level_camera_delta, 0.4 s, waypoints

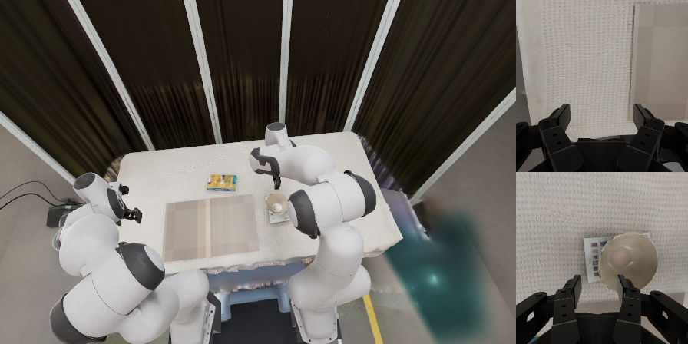R 55 1107 656, 2 98 -17, 11 -17 -98, 42. L -558 1049 443, 1 100 0, 99 -1 11, 72. Camera 1256, -2 84 54, 100 3 0

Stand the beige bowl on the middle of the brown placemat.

R502584485500500500500 L497500498500499501499
